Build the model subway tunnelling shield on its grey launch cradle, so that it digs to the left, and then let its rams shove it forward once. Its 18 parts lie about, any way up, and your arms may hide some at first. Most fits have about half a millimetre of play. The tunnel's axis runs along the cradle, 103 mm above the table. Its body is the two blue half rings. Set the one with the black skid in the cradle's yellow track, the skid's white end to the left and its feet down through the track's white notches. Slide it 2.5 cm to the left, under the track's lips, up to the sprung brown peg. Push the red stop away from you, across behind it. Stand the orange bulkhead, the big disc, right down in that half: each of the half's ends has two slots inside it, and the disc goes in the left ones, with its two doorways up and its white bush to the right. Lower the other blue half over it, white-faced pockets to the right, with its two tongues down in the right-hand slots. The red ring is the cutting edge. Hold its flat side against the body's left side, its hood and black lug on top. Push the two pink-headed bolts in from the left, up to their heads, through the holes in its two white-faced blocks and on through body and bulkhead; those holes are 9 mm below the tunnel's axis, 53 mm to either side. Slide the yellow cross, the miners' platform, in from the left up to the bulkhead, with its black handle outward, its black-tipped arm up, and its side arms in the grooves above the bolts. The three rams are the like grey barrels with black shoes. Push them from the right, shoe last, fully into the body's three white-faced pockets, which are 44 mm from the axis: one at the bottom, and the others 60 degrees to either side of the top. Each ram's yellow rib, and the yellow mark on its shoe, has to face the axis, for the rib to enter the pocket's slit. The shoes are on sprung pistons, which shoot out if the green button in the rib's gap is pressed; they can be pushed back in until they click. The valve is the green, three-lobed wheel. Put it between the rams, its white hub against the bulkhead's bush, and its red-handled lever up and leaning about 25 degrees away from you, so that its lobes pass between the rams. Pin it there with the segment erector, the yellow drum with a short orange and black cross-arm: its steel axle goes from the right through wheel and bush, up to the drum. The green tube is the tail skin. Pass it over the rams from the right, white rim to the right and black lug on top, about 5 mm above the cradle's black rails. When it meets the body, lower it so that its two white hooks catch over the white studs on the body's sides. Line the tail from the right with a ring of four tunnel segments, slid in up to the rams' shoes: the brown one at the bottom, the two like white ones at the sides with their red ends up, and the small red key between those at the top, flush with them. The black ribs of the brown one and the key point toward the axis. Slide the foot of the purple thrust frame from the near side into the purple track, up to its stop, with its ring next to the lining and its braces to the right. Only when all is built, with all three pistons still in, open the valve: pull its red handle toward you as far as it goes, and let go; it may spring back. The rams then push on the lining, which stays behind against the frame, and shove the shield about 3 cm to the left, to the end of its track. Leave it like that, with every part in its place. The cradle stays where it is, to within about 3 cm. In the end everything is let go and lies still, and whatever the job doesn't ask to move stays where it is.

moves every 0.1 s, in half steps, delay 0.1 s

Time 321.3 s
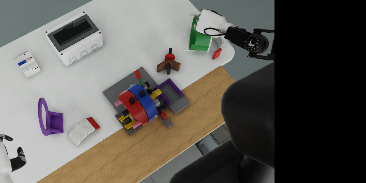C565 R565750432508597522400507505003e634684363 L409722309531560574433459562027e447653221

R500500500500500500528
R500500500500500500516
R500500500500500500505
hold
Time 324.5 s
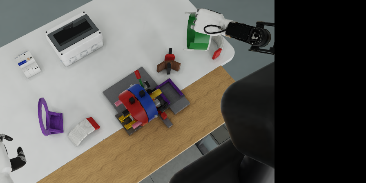C565 R560744428505599514401506492015e634678363 L409722309530560574433459562027e447653221

R445438414480462503490
R447458402474462501490
R448472400471464502490
R444488404468464500490
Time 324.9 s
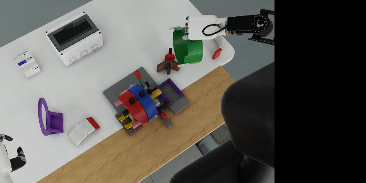C565 R549735409502600497407501464015e634672363 L409722309530560574433459562027e447653221

R439496408466464499490
R448514425473466494490
R458532435482468487490
R467544452494474483490e438502520
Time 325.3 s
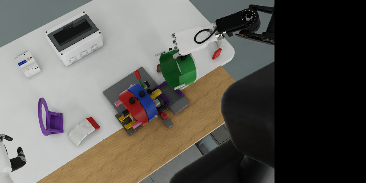C565 R539737392509597476418494443015e627673366 L409722309530560574433459562027e447653221

R469548465501478482490e438498516
R467530472504486489490
R464518475503494495490
R478506486
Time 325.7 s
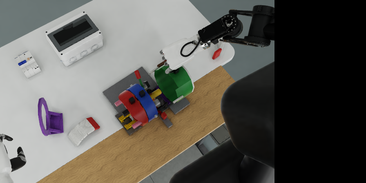C565 R533744385522595478425501433015e617674369 L409722309530560574433459562027e447653221

R494502494
hold
hold
R493502496502500501490
R486504492503500502490
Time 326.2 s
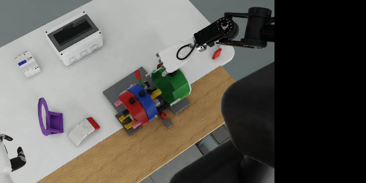C565 R530745384522595478426502433015e615675370 L409722309530560574433459562027e447653221

R481506485503498502490
R482506483504498500490
R482506483
R482506483503498502490
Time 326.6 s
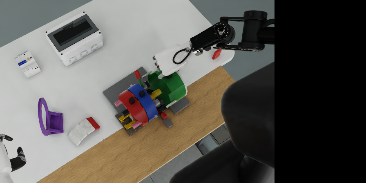C565 R527746381521596481426503433015e613675370 L409722309530560574433459562027e447653221

R485504487
R490502490e488490500
R491502492e487488502
R490498494
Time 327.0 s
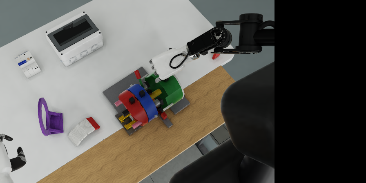C565 R525747379521596482426504432015e611675370 L409722309530560574433459562027e447653221

R491498492
R491500492
R489498491
R489498491
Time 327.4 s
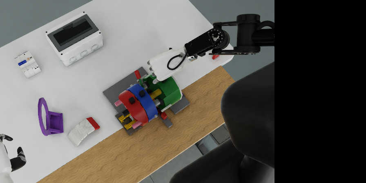C565 R523747378521596483426504432015e610675370 L409722309530560574433459562027e447653221

R491498492
R491498492
R491498495
R495498497
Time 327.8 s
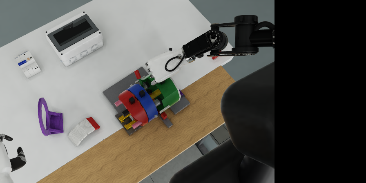C565 R521747377521596483426504432015e609675370 L409722309530560574433459562027e447653221

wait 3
R496498500
R492496498
R491496495502500501490
R491496495
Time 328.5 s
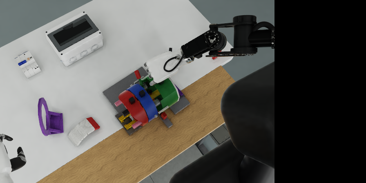C565 R520746376521596483426504432015e608675370 L409722309530560574433459562027e447653221

R491498492
R487498490
R485498489
R485500489
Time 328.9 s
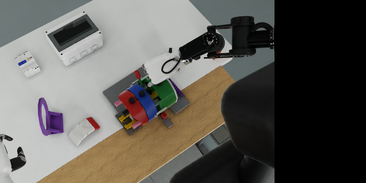C565 R518746375521596483426504432015e607675370 L409722309530560574433459562027e447653221

R485500489
R483498486
R487498486
R492500489
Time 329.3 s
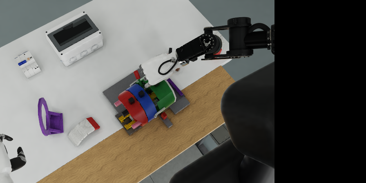C565 R516746374520597484426504433015e605675370 L409722309530560574433459562028e447653221

R498502495
R500502496
R500502496
R500502496
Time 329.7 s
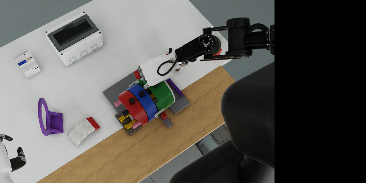C565 R515746373520597484426504433015e605675370 L409722309530560574433459562028e447653221

R500502496
R500500496
R500500496
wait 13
R502502501500504504490
R503502502500508509490
R502500501501506507490
R500498500
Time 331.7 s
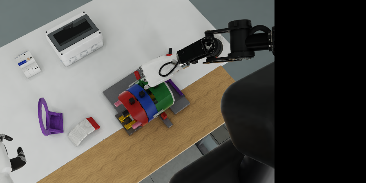C565 R516746372517597483425501434015e606676370 L409722309530560574433459562028e447653221

R497498501
hold
R495500502
R494500503
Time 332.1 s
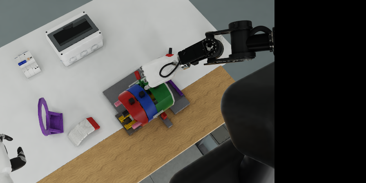C565 R516746372516597483424501435015e607676370 L409722309530560574433459562028e447653221

R494498503
R494496503
R495496502
R495494502
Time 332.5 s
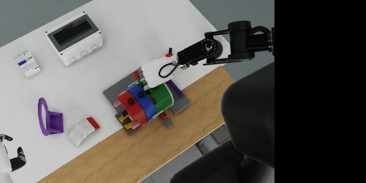C565 R515747372516597483424501435015e606676370 L409722309530560574433459562028e447653221

R496496500
R496496500
R495498502
R494498503
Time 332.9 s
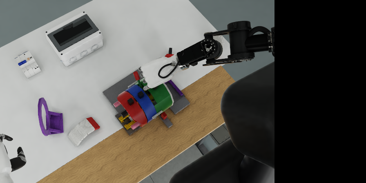C565 R515746371516597483424501435015e606676370 L409722309530560574433459562028e447653221

R495498504
R498498503
R497498505
R499498506
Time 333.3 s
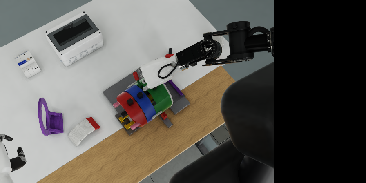C565 R514746371516597483424501435015e605676370 L409722309530560574433459562028e447653221

R499498506
R499498506
R500498504
R500498504
R498498503
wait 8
R499500502
R501498503
R502496501
R503498499
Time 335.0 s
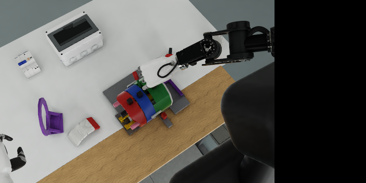C565 R514746372516597483424501435015e605676370 L409722309530560574433459562028e447653221

R504502497
R503504499
R502506501
R501504503
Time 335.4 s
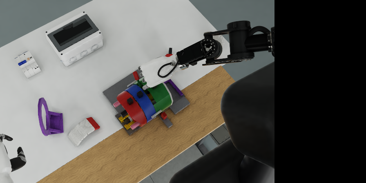C565 R514746372515597483424501435015e606676370 L409722309530560574433459562028e447653221

R501502503
hold
R503500499
hold
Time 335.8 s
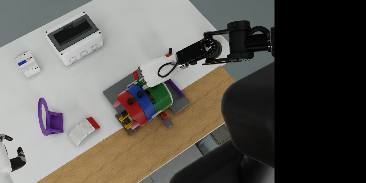C565 R514746372516597483424501435015e606676370 L409722309530560574433459562028e447653221

hold
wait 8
R506502506
R513502510
R517502514
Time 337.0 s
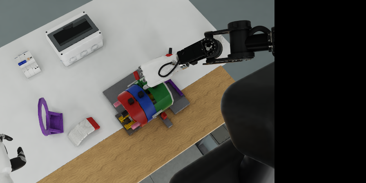C565 R515746372515597483424501435015e606676370 L409722309530560574433459562028e447653221

R519502515502502501490
R519502515
R518504517
R518506517
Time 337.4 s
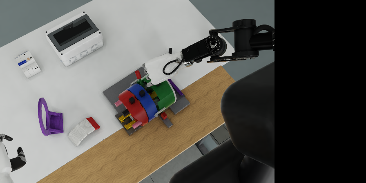C565 R518746375514598484424500435015e609676370 L409722309530560574433459562028e447653221

R519508515
R519506515
R519504515
R517504514
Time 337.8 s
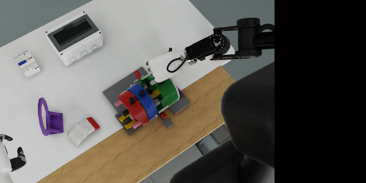C565 R521746377514598484424500435015e611676370 L409722309530560574433459562028e447653221

R517504514
R517504514
R519504515
R513504510
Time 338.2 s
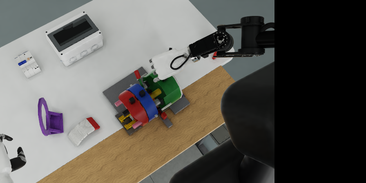C565 R524746379514598484424500435015e613675370 L409722309530560574433459562028e447653221

R507504504
R503504502
R503504502
R503504502
R503504502
hold
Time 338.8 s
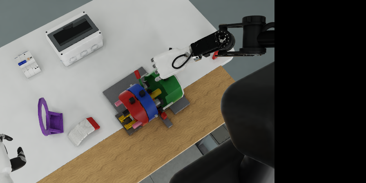C565 R525747380514598484424500435015e614675370 L409722309530560574433459562028e447653221

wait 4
R503500499
R497500496
R492500493
R491500492
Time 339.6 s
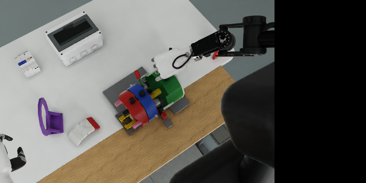C565 R525747380515598484424501435015e614675370 L409722309530560574433459562028e447653221

R489498491
R488498493
R488498493
R488498493
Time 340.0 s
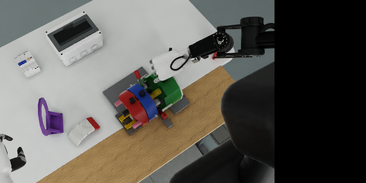C565 R523747379515597484424501435015e613675370 L409722309530560574433459561028e447653221

R488498493
R486498492
R489498491
R491498495
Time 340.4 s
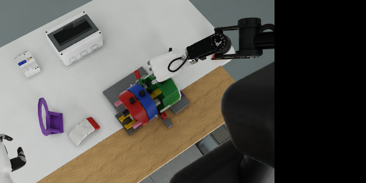C565 R522747377515598484424501435015e612676370 L409722309530560574433459561028e447653221

R495498497
R497496498
R497496501
R497496501
R497496501
hold
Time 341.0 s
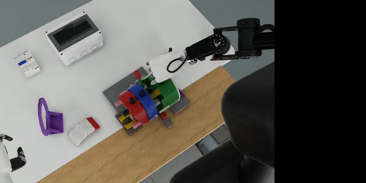C565 R521747377515598484424501435015e611676370 L409722309530560574433459561028e447653221

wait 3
R497500496
R494498494
R492496493501498503490
R491496495
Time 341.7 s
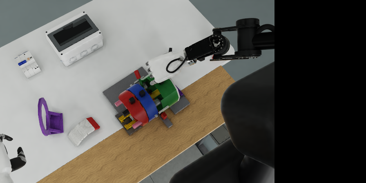C565 R520747376515598484424501435015e611676370 L409722309530560574433459561028e447653221

R490500494
R487500490
R487500490
R485500489
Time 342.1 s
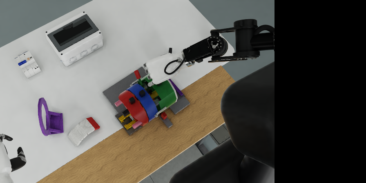C565 R518746375514598484424500435015e609676370 L409722309530560574433459561028e447653221

R485500489
R485498487
R489500487
R494500490
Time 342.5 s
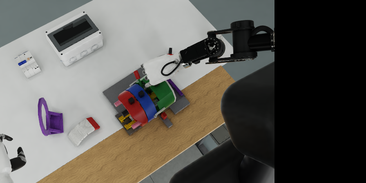C565 R516746374514598485424501435015e608676370 L409722309530560574433459561028e447653221

R498502492
R498502492
R498502492
R498502492
R499502493
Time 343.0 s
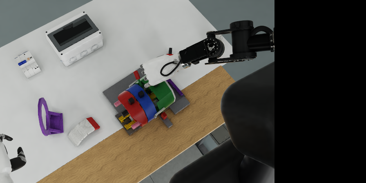C565 R516746374514598485424501435015e607676370 L409722309530560574433459561028e447653221

R499502493
R500502496
R500502496
hold
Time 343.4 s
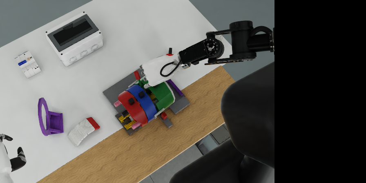C565 R515746373513598484424500435015e607677370 L409722309530560574433459561028e447653221

hold
R510502503501504503490
R517502510500506504490
R523502515500508504490
R524504518501508503490
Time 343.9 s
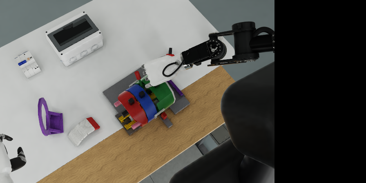C565 R517746373510598484423498436015e610677370 L409722309530560574433459561028e447653221

R521506519502506501490
R519506520
R519504520
R519500520
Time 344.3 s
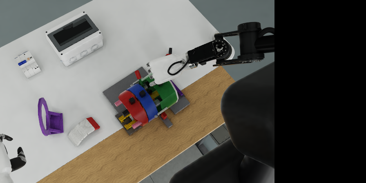C565 R520747375509598483421497438015e613677370 L409722309530560574433459561028e447653221

R518500521
R518500521
R517498523
R517498523
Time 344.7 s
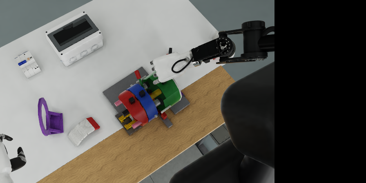C565 R523747377509598483422497438015e615677369 L409722309530560574433459561028e447653221

R517498523
R519496524
R519494524
R519494524
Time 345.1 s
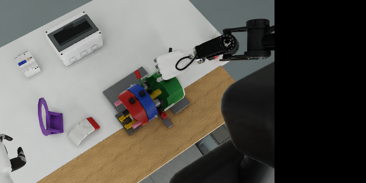C565 R526747379509598483422497438015e617676369 L409722309530560574433459561028e447653221

R517496523
R517496523
R517496523
R519494524
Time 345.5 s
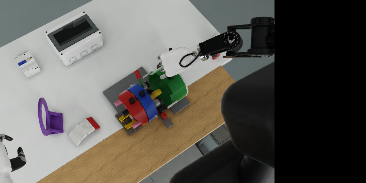C565 R529746382509598483422497438015e620675369 L409722309530560574433459561028e447653221

R513496519
R506498515
R501498510
R501498510
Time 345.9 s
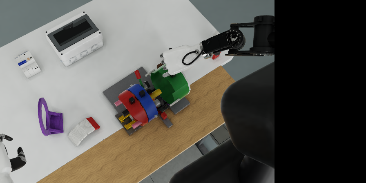C565 R531746383509598483421497438015e621675368 L409722309530560574433459561029e447653221

R501498510
R501498510
R502498508
R502498505
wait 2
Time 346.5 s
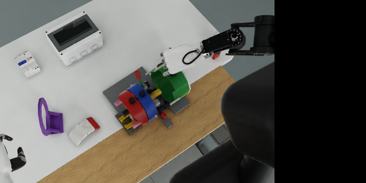C565 R531746384509598484421497439015e621675368 L409722309530560574433459561029e447653221

hold
R493500496498500499490
R485500489
R478500486497498498490
R478500483
R477500485497498496490
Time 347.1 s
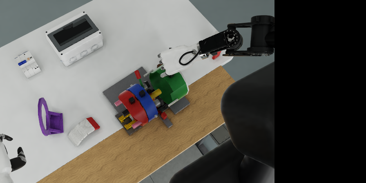C565 R529746383511598482421498439015e619675369 L409722309530560574433459561029e447653221

R478500483
R478498483
R481500485
R481498485
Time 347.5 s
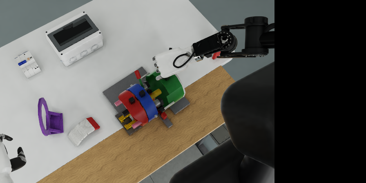C565 R525747380513598482421499439015e615675370 L409722309530560574433459561029e447653221

R481498485
R481498485
R481498485
R485496487
